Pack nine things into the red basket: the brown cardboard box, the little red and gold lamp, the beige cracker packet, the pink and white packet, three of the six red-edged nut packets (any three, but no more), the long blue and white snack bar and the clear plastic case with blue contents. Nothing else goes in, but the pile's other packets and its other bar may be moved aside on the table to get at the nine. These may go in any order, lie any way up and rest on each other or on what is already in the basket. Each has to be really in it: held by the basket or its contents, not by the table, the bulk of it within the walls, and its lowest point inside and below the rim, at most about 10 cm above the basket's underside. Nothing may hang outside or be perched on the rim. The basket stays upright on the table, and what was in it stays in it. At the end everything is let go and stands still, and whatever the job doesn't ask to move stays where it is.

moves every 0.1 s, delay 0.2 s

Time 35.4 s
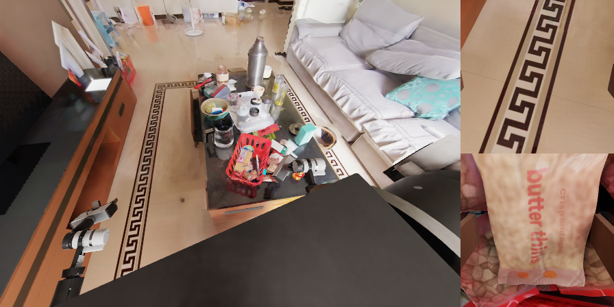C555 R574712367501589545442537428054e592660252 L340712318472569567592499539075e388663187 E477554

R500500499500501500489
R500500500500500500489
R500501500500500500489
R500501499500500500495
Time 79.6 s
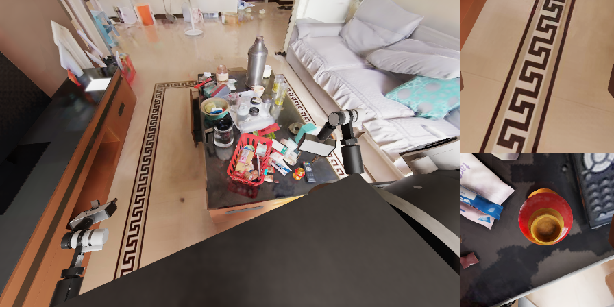C555 R606681369500600502595500468074e636651304 L340709319471569567592499540075e389660189 E477554

hold
hold
R498511494
R497522488
R497532484499500500500
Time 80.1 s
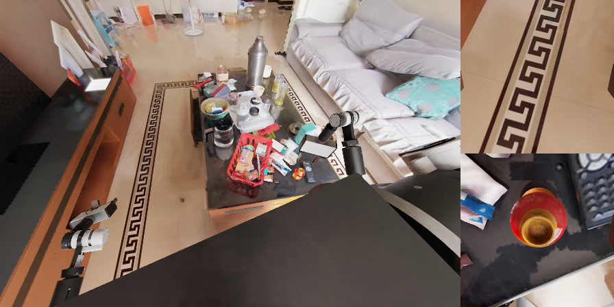C555 R607683368500600501595501468074e637651301 L340709319471569566592499540075e389660189 E477554

R496538484
R498534489
R500530494
R500521498
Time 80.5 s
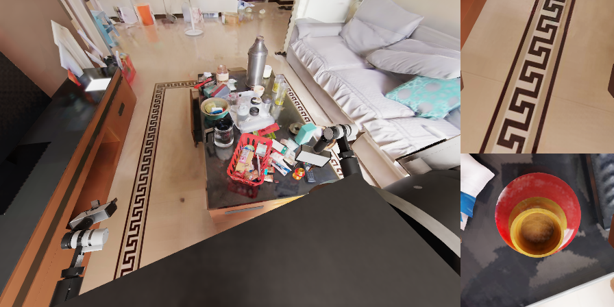C555 R606696363499600501595501468074e636653291 L340709319471569566592499540075e389660189 E477554

R500514498
R500508499499500500495
R500502500499500500495
R500500501500500500489
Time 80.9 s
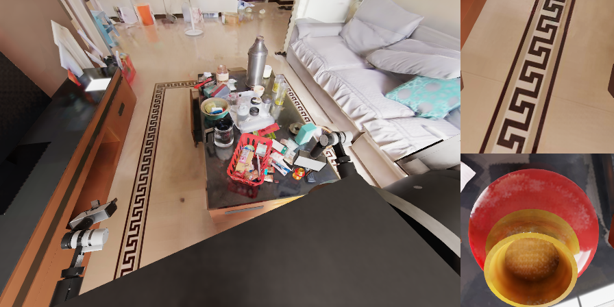C555 R606704362500600501595501468074e636654287 L340709319471569566592499540075e389660189 E477554

R500500500500500499489
R500500500500500500489
R499500500500500500489
R500500500500500500489
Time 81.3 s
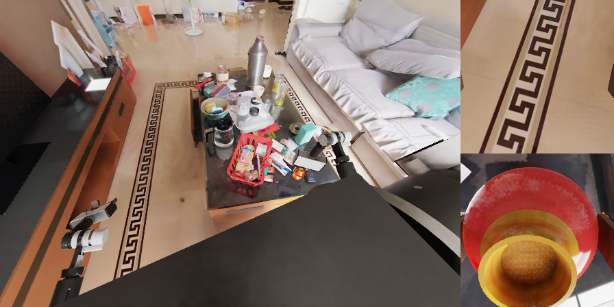C555 R606705362500600500595500467056e636654288 L340709319471569566592499540075e389660189 E477554

R500500500500500500489
R500501500500500500495
R500501500500500500495
R500500500500500500495
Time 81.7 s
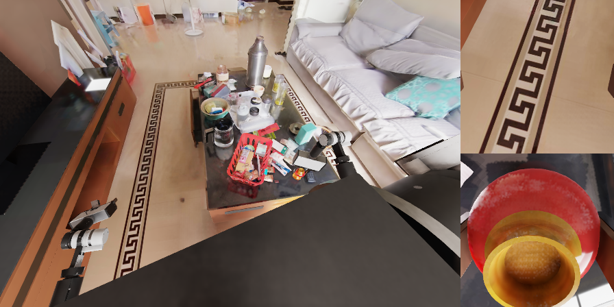C555 R605705362500600500595500467051e636654288 L340709319471569566592499540075e389660189 E477554

R500500500500500500505
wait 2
R500489500
R500478500
R499467502
R498459503
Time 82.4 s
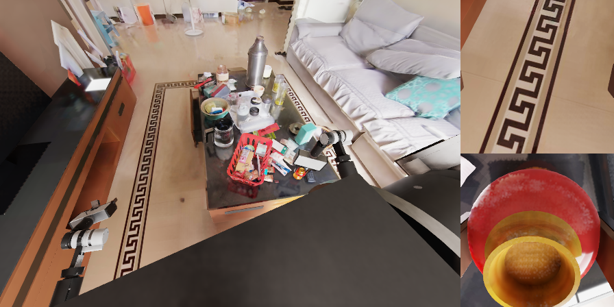C555 R606703361500600499595500468051e636654288 L340709319471569566592499540075e389660189 E477554

R486453512
R474449518
R462460526
R453472532
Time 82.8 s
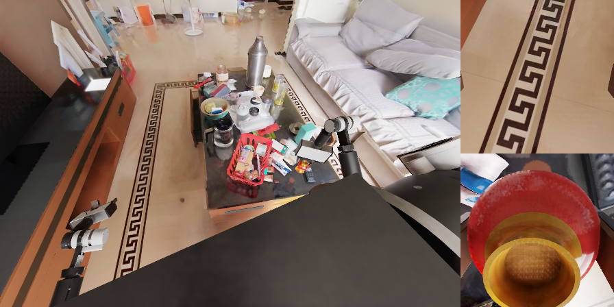C555 R601683364500600498595499467051e632652301 L340709319471569566592499540075e389660189 E477554

R449481534
R448488535
R447493534
R446497534
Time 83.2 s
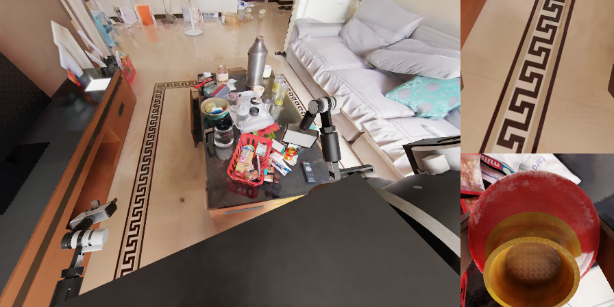C555 R582672377500600499595500467051e615649322 L340709319471569566592499540075e389660189 E477554

R446501534
R447503533
R447508532
R448513532
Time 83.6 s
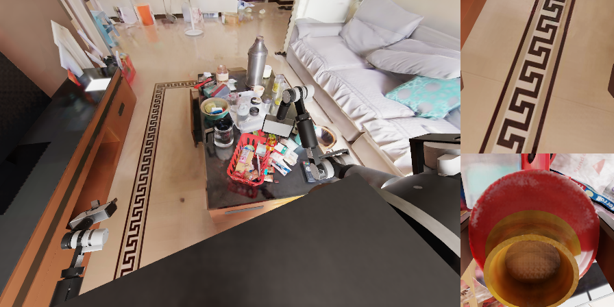C555 R558672393500600500595500467051e596643334 L340709319471569566592499540075e389660189 E477554

R458525525
R468535519
R484535508
R497530500
